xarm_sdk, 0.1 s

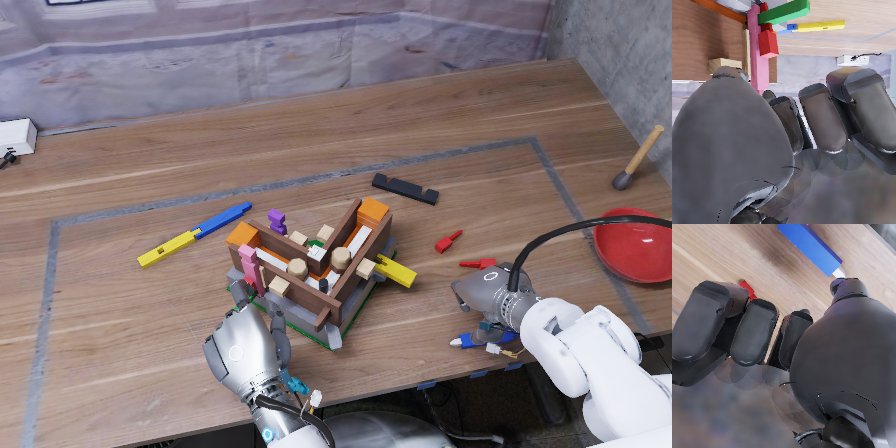R 343 -201 91, 0 -13 -99, -99 11 -1, 34, tips -33 -136 248, -32 -182 251, -8 -135 151, 11 -139 143, 32 -146 135. L 421 120 158, 77 -18 -61, 54 70 47, 25, tips -21 150 239, -20 182 240, 0 141 147, 18 144 139, 35 150 128. Camera 48 86 883, 55 -12 -83, -21 -98 0
right.set_servo_cartesian([342.7, -201.2, 91.5, -179.4, -7.2, -96.1])
right.set_gripper_position(303)
right.move_thumb(-32.6, -136.0, 248.0)
right.move_index(-31.7, -181.6, 250.6)
right.move_middle(-8.2, -134.8, 151.4)
right.move_ring(11.0, -138.5, 142.9)
right.move_little(32.3, -146.0, 135.2)
left.set_servo_cartesian([420.6, 120.3, 158.3, 142.3, 39.6, 116.4])
left.set_gripper_position(227)
left.move_thumb(-21.2, 149.8, 239.4)
left.move_index(-20.3, 182.3, 239.6)
left.move_middle(0.2, 141.2, 146.5)
left.move_ring(17.9, 144.5, 138.6)
left.move_little(35.4, 150.0, 128.3)

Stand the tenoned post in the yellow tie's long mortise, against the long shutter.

right.set_servo_cartesian([343.4, -202.9, 79.2, -179.3, -7.2, -96.3])
right.set_gripper_position(292)
right.move_thumb(-32.7, -135.9, 248.1)
right.move_middle(-8.3, -134.9, 151.3)
left.set_servo_cartesian([420.7, 120.3, 158.4, 142.2, 39.6, 116.3])
left.set_gripper_position(220)
left.move_thumb(-21.2, 149.7, 239.4)
left.move_index(-20.5, 182.8, 239.8)
left.move_ring(17.9, 144.5, 138.5)
